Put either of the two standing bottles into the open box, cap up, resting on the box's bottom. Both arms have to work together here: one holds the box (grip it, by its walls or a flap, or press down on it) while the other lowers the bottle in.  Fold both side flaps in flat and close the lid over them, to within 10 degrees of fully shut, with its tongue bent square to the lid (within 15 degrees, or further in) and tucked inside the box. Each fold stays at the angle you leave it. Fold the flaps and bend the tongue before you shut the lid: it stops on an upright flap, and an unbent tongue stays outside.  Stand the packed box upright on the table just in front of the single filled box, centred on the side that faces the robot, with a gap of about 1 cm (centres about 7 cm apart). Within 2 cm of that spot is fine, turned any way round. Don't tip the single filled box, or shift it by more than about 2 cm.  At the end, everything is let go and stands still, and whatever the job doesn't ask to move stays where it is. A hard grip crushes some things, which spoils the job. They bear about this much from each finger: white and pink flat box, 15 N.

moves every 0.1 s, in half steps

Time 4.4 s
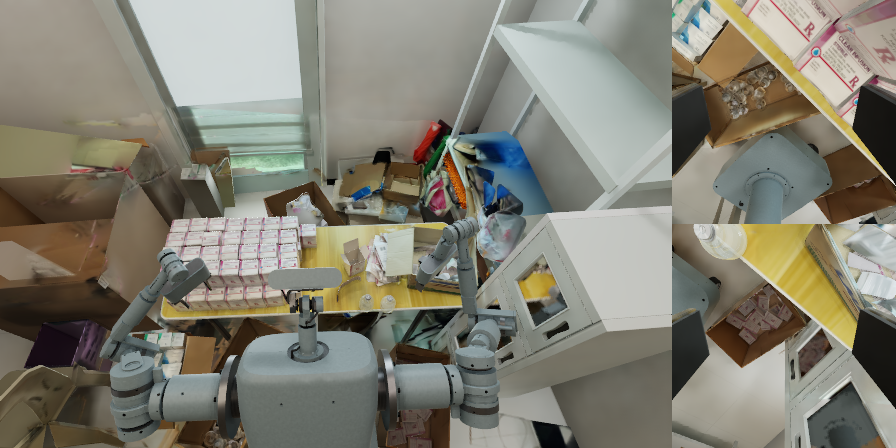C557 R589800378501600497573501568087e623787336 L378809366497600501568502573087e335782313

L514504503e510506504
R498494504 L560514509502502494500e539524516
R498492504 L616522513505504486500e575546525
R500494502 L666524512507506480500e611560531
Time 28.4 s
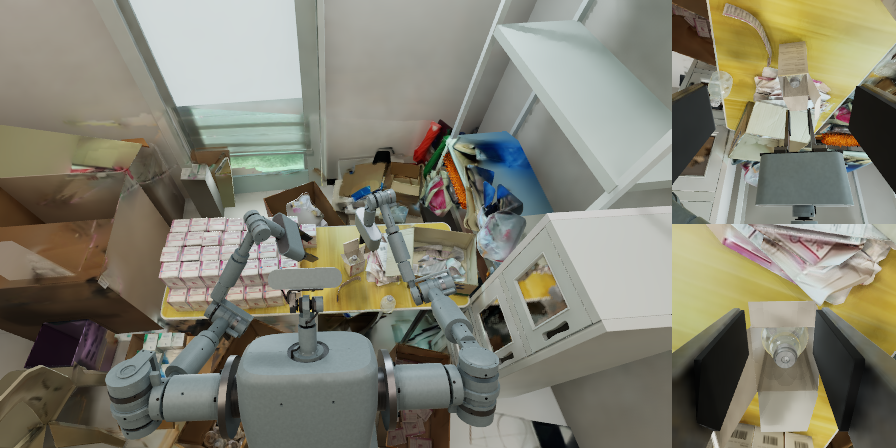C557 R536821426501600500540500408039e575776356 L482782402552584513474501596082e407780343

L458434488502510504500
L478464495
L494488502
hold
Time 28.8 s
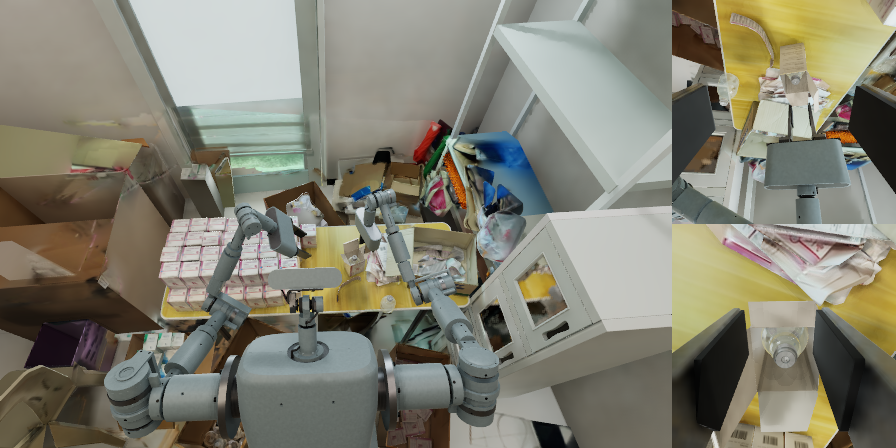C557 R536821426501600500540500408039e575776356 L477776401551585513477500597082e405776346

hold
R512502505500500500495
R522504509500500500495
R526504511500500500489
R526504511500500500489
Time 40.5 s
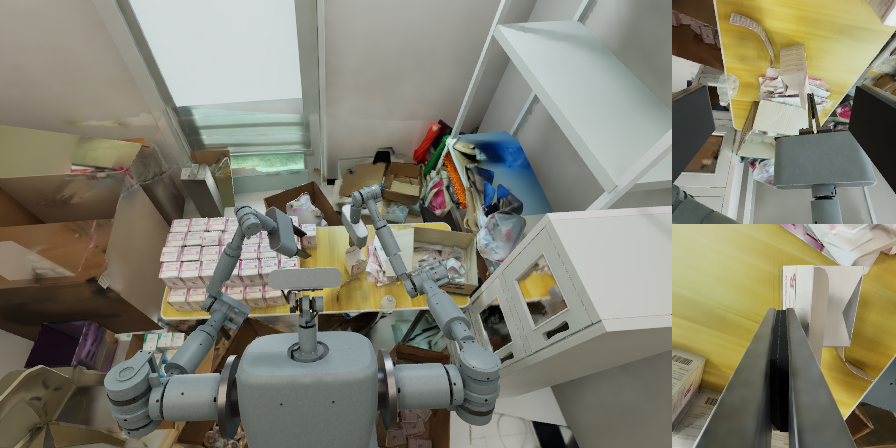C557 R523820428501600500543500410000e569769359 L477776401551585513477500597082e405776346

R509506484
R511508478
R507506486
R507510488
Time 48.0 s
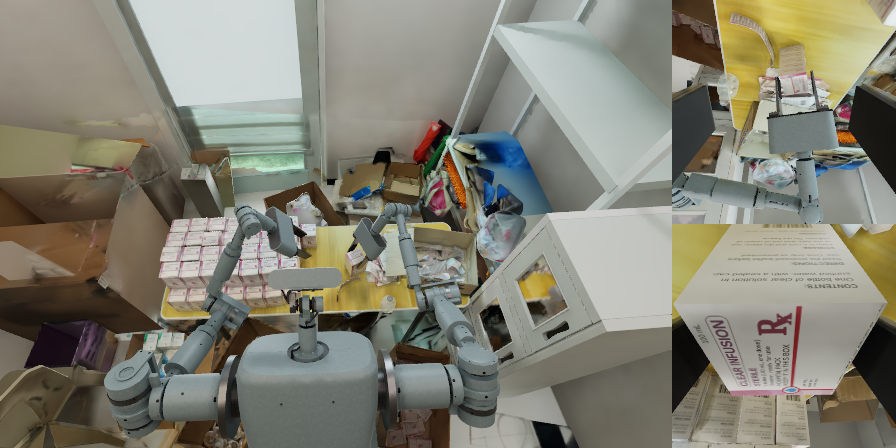C557 R525838420463591481544499410079e580781352 L477776401551585513477500597082e405776346

R498500502500500500495
R500500500500500500495
R500500500500500500495
R500500500500500500495
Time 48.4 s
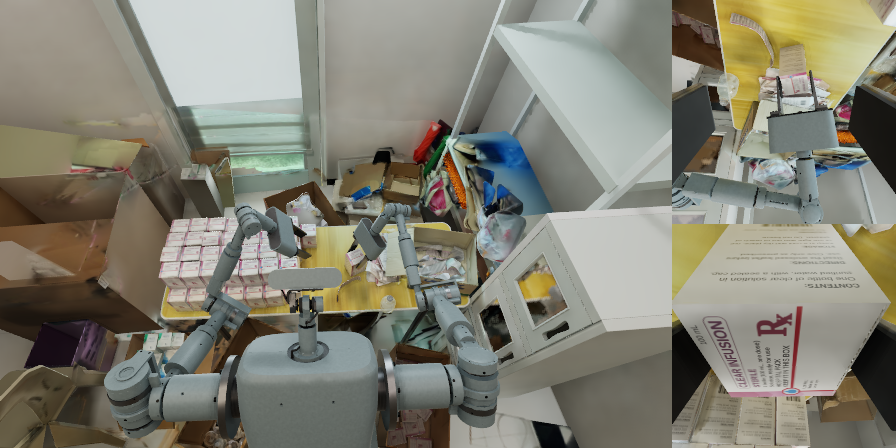C557 R525838420463591481544499410073e580781352 L477776401551585513477500597082e405776346

R500500500500500500495
R500500500500500500495
R500500500500500500495
R500500500500500500495
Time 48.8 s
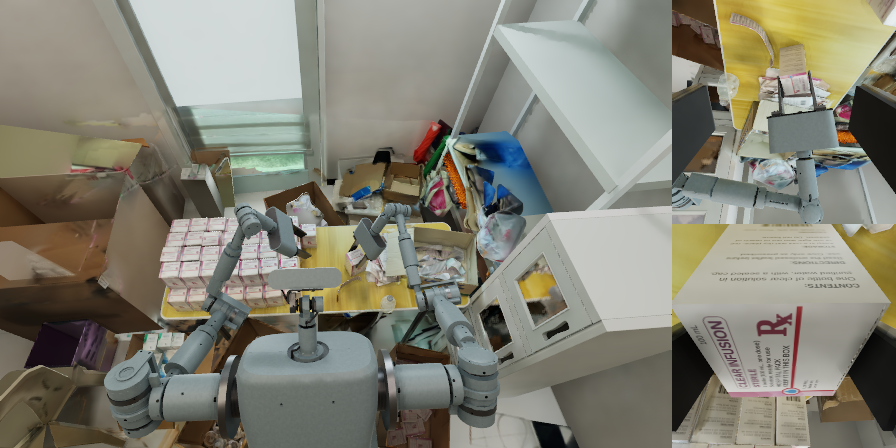C557 R525838420463591481544499410067e580781352 L477776401551585513477500597082e405776346

hold
hold
hold
R500488500
R500476500
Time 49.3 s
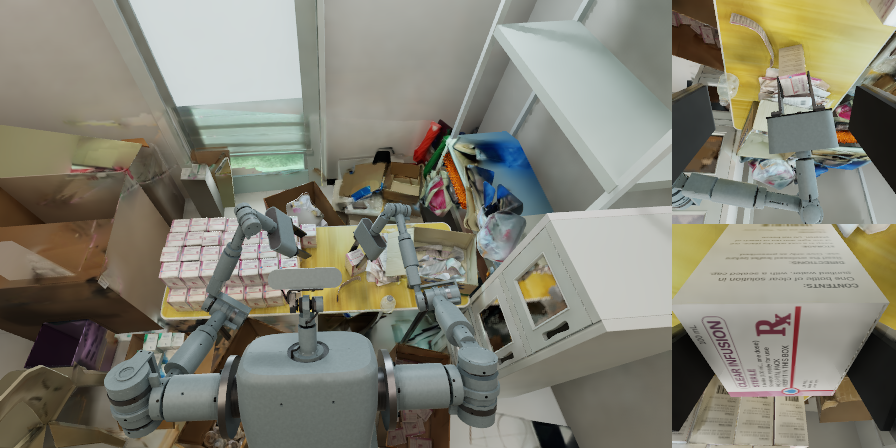C557 R525837419464591480544498410066e580781353 L477776401551585513477500597082e405776346

R500462500
R500450502
R500468502
R500492502
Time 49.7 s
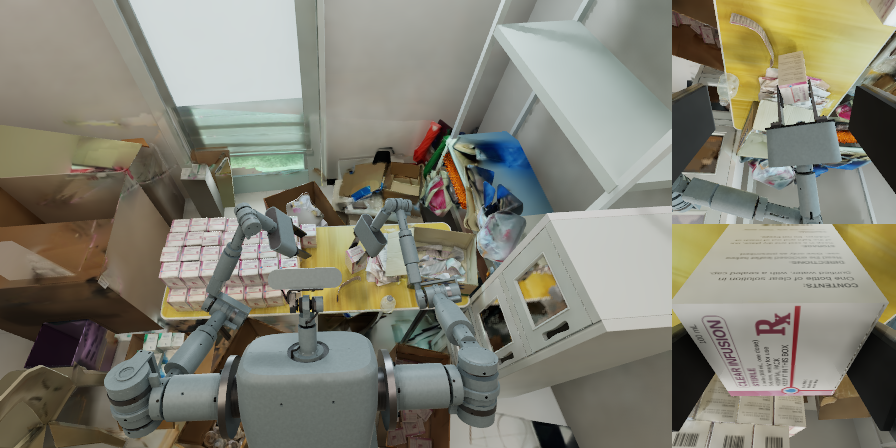C557 R525830419464591481545499410066e579779354 L477776401551585513477500597082e405776346

hold
hold
R480502509500506500500e488500499
R427512529500522500500e454490504
R366518546500538500500e416478506
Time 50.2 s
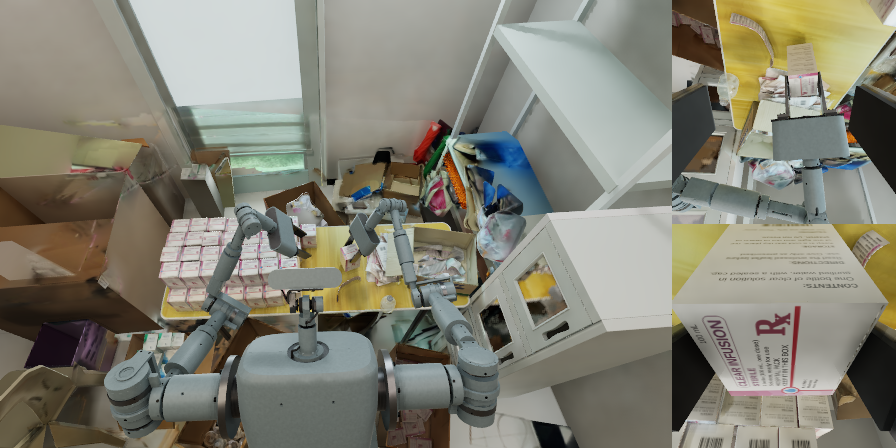C557 R515833424462591486532499405066e573778354 L477776401551585513477500597082e405776346

R326518544500544500500e390464505
R316512532500542502500e386456499
R337506515500534502500e402458496
R394500503500518500500e436468497
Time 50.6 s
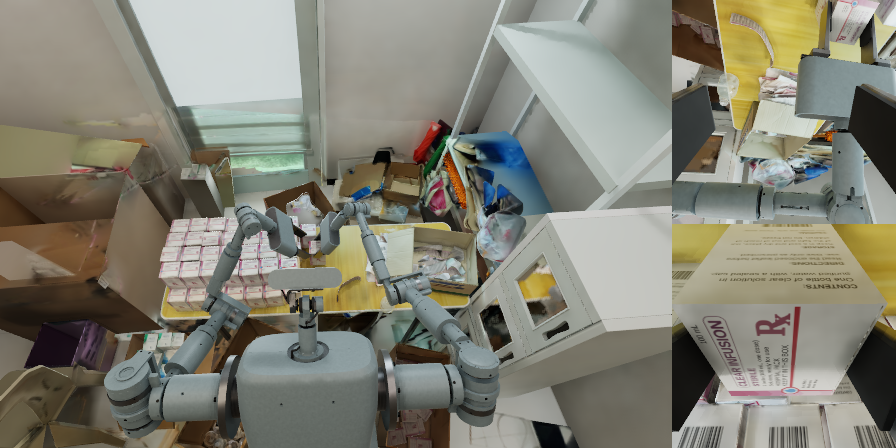C557 R481835430459591498505499400066e553771354 L477776401551585513477500597082e405776346

R456498498e472484501
R492498500
hold
hold
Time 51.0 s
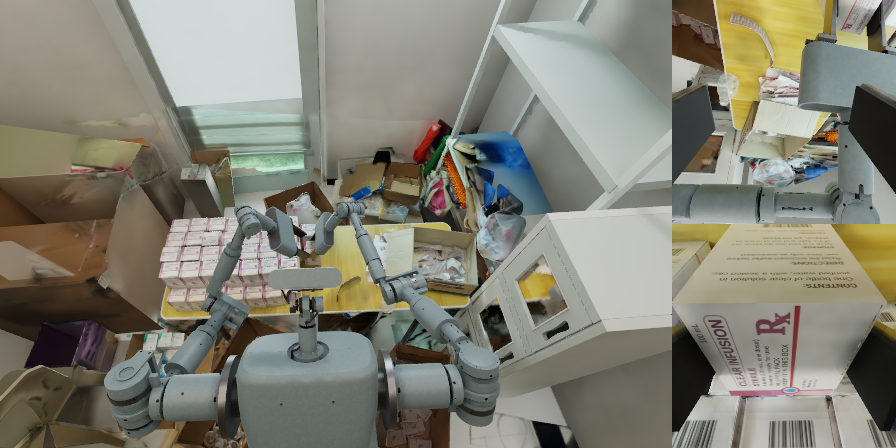C557 R478835430459591498504500400066e550769354 L477776401551585513477500597082e405776346

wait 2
R496502504
R492504508
R490502508
R490502508
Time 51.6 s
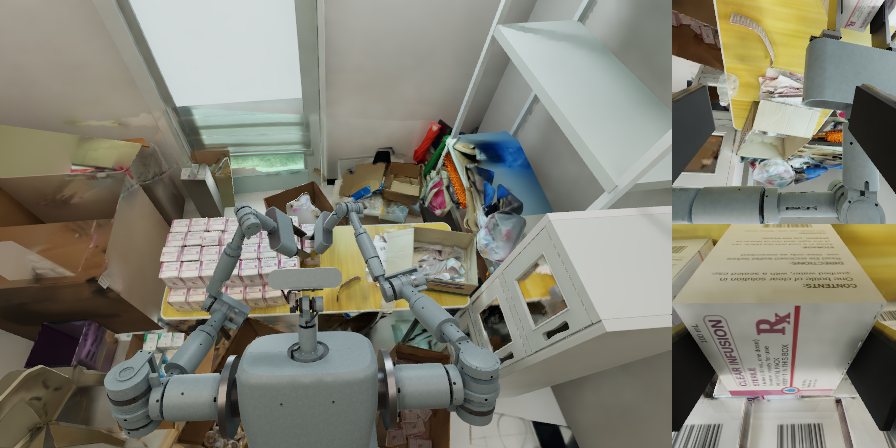C557 R477836432460591498503499400066e549766355 L477776401551585513477500597082e405776346

R492502508
R494500506500502500500e507484512
R494500506e510486510
R498502506
